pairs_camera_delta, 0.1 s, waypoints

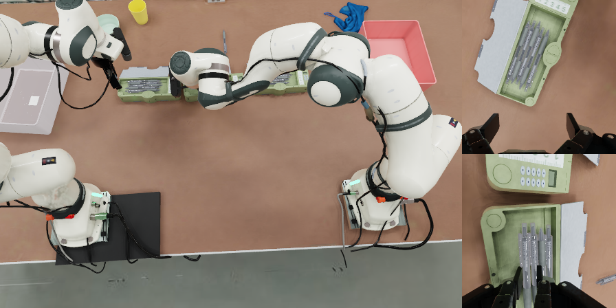R -109 -283 1238, 10 -4 99, -9 -100 -3, 22. L -430 -279 1121, 0 35 94, 41 86 -32, 88. Camera 1105, 0 -35 -94

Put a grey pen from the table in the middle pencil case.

R: position x=-8 y=-3 z=+3 rotation rx=-0.8 ry=-0.6 rz=-1.0 grip=-1 | L: position x=+0 y=+0 z=+0 rotation rx=-0.1 ry=+0.3 rz=-0.1 grip=+1
